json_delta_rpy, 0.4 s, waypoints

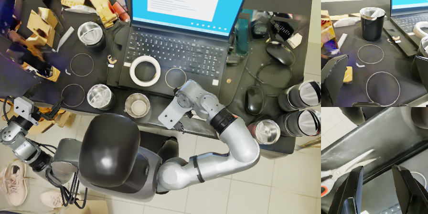R 194 -120 131, -16 9 -98, 52 85 -1, 32. L 153 285 135, 90 -33 -28, -33 -94 4, 82. Camera 90 -81 1007, 11 2 -99, 22 -98 0

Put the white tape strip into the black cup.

{"done": true}
